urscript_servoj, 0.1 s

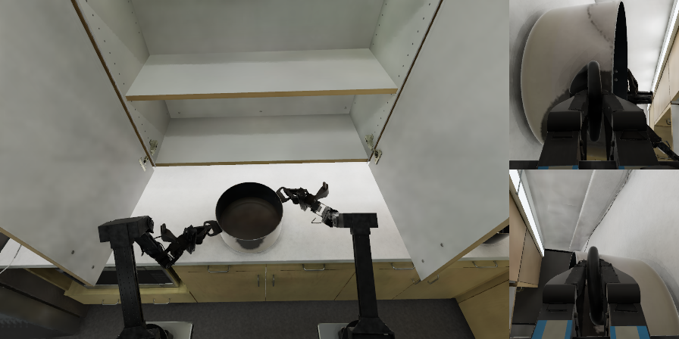R joints -1 61 -10 -60 -61 109, 612 -150 137, 68 73 -13, 7 -24 -97, 12. L joints 6 43 41 47 -75 -86, 431 191 136, 76 -61 -23, 11 -23 97, 11. Camera -90 -21 1077, 67 1 -74, -1 -100 -3
servoj([-0.0164, 1.0668, -0.1725, -1.0395, -1.0648, 1.9018]) # right
rq_move(215) # right
servoj([0.1022, 0.7561, 0.7145, 0.8139, -1.3014, -1.4970]) # left
rq_move(217) # left

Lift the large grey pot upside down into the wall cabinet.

servoj([-0.0692, 0.9965, -0.0609, -1.1641, -1.1492, 1.9183]) # right
rq_move(255) # right
servoj([0.1534, 0.7434, 0.6398, 1.0031, -1.2761, -1.5816]) # left
rq_move(255) # left
